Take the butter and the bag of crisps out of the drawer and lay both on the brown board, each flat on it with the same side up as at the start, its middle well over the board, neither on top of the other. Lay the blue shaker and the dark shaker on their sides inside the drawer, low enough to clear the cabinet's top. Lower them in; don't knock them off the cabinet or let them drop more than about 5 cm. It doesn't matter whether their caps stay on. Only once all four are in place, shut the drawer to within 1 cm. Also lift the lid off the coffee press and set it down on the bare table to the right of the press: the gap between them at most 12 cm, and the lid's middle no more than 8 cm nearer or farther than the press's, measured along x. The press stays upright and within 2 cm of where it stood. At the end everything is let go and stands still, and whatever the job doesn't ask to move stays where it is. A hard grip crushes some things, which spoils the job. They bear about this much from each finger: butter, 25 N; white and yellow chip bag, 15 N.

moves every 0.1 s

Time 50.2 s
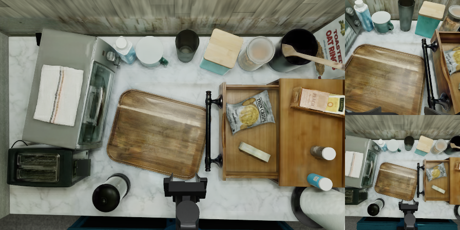C588 R510705208499566575600499502073

R514504503498494497500
R528509505496489495500
R530510506496488494500
R532516506493484493495
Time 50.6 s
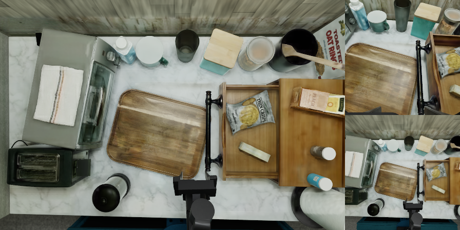C588 R518705210499567574600494506073

R529519505492479492495
R523517504492481494500
R527519503492480493500
R527520502491478493500
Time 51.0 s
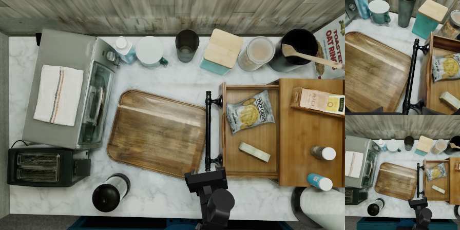C588 R527708213494570571597488519067

R524518501492481494500
R528519501491480494496
R528520500490478494500
R524518500492481495500
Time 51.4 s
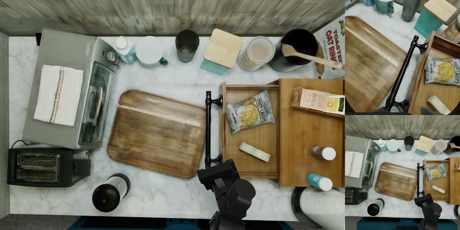C588 R539711216488575565591481538061

R527521499491481495500
R527523498490480494500
R524520499491482496500
R527523499491482495496
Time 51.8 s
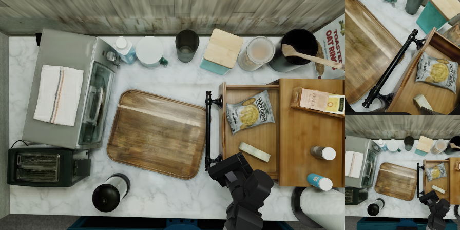C588 R549714218485579559582477552062

R528525497490480495500
R525522498491483496500
R528525498491482496500
R529528497490481496500
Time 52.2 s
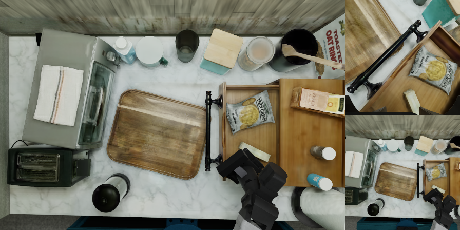C588 R559718220483584552571474565056

R525526498491483496500
R527530497491483496500
R526531495490483496500
R527530496491484496500
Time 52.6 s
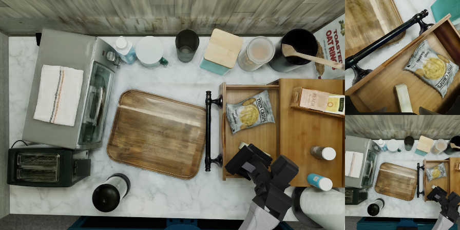C588 R569724222481587545559473576056

R520525494492488497500
R516524492492490498500
R513521493492491499500
R515521495493491498500
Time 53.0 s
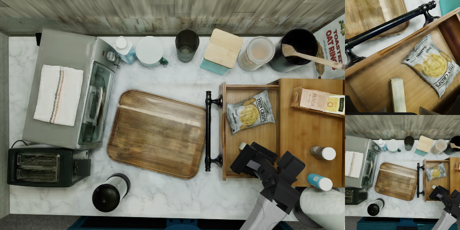C588 R574727223480589541550473582056

R514523494493493499500
R511523491492494500500
R510521492493495500500
R509519493493496500500
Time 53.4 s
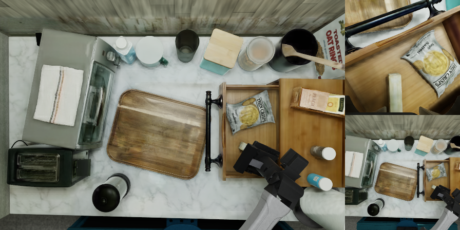C588 R577729224481590539544473585056

R509519493493496500500
R509519493493496501500
R507519492494497501500
R505518491494498502500
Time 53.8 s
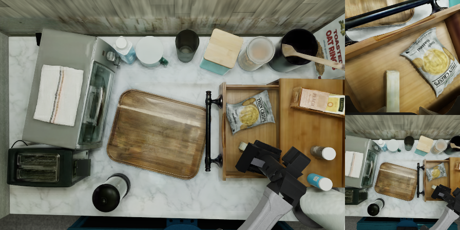C588 R580730224481591537541473587056

R502517490494499502500
R501517491494500503500
R501516491494500503500
R501516492495500503500
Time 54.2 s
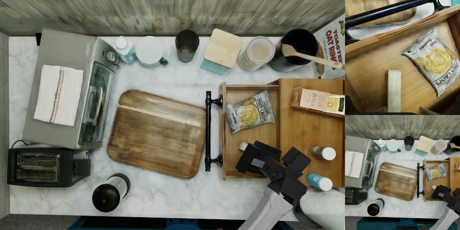C588 R580731224480592535540475588056

R501514493495500502500
R501509495497500501500
R500504497
R499502499
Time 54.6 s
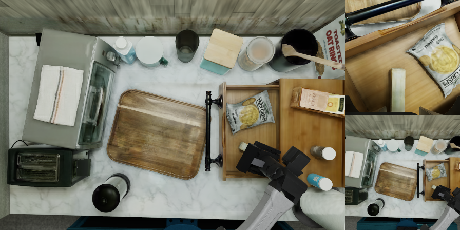C588 R580734222479592532540478589056

hold
hold
hold
hold
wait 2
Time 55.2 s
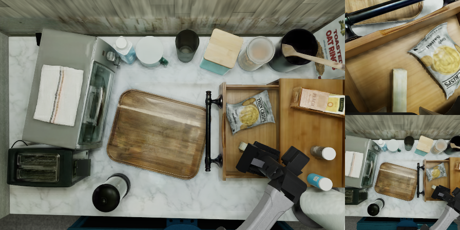C588 R580735222479593531540479589056

R501498501
R501498501
R501498501
R495511506499501501500
R489524511496501503500
R486531514495502504500
R486538513496502503500
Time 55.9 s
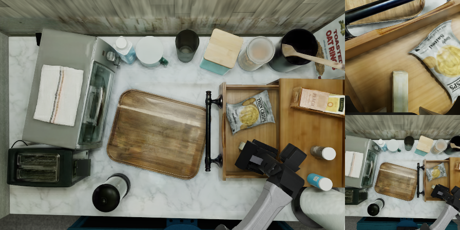C588 R579740223477593529542482589056

R486540513498501502500
R491532510
R498520511503502498500
R502507512504502497500
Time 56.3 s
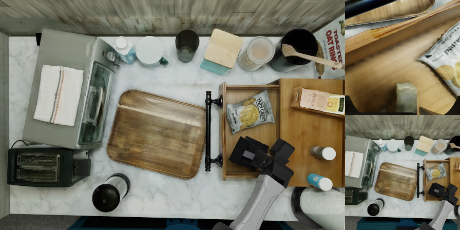C588 R576752223475593526543487589056

R500502510503501497500
R500495509503501497500
R499494508503500498500
R497495506502500499495
